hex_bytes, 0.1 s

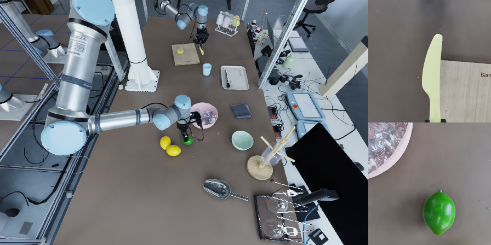R -7 901 536, 0 100 -1, 26 0 -97, 76. L 144 877 1477, 0 100 1, -98 0 -21, 17. Camera 1002, 0 82 58, 100 0 0

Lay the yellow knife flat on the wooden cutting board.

8008008008008008002406FE87B8897FE805827FFF
